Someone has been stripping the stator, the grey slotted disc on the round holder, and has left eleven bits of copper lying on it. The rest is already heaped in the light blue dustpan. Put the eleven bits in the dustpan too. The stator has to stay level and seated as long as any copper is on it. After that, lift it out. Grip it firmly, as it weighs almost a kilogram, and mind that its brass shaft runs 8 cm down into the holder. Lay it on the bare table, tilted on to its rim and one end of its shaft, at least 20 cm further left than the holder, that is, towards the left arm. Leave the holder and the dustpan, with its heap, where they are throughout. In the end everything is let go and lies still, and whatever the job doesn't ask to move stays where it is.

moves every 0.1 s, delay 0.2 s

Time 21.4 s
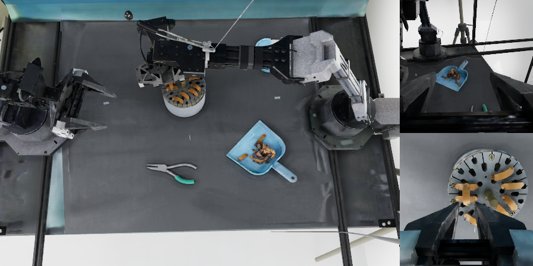C574 R486713351501599517597496523018 L458672313598503479479500402067

R500495500
R500497500
hold
hold
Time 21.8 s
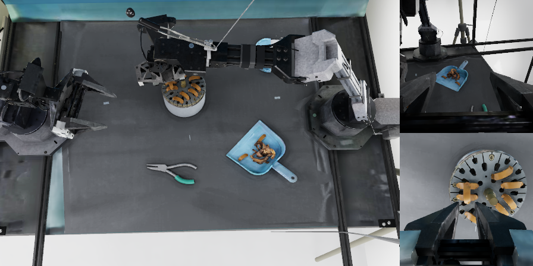C574 R486711351499599517597497523018 L458672313598503479479500402067

hold
R501512501501499500500
R501522500501497500500
R502526500
R502524500
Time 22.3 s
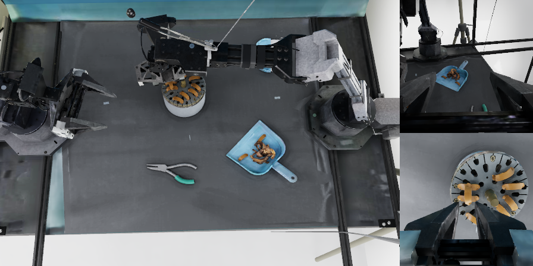C574 R486714352498598518597498524018 L458672313598503479479500402067

R502516498
R502511499
R503507499
R503508499
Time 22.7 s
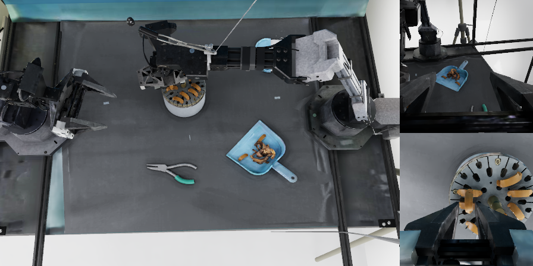C574 R485718352497598518597499525018 L458672313598503479479500402067

R503507500
R503507499
R502505499
R501504500
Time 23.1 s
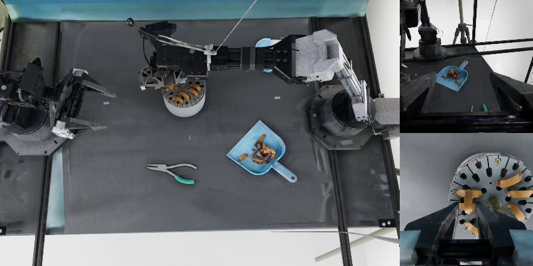C574 R486718352497598518597498525018 L458672313598503479479500402067

R500503500
R500503499
R501502500
R501503500
hold
R501503499
R500503500
R500503500
R500502500
hold
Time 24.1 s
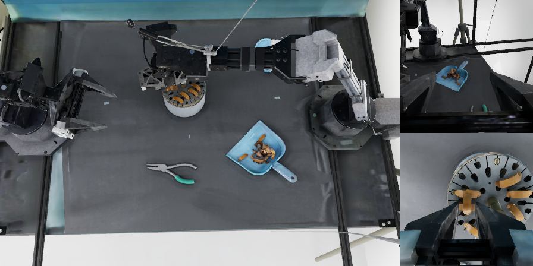C574 R486719352498598518597497525018 L458672313598503479479500402067

hold
R500499500500500500482
R500499500500500500482
R500500500500500500491
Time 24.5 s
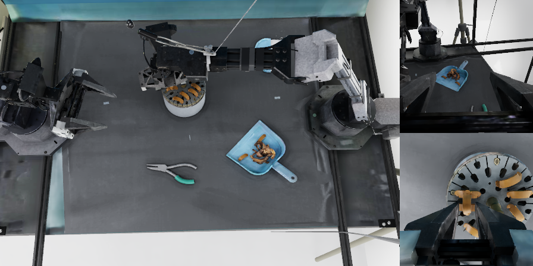C574 R486719352498598518597497525010 L458672313598503479479500402067

R499499500500500501492
R499499500500500501492
R500489500
R500477499
R508461492499495500492
R516450485499491499492
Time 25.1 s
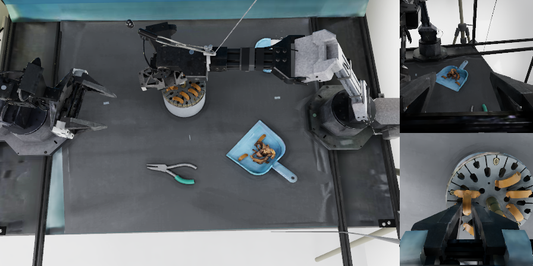C574 R487718352499598518597496525009 L458672313598503479479500402067

R533457468497482499492
R547472454496474499492
R556490445495467498492
R559500444495464497492
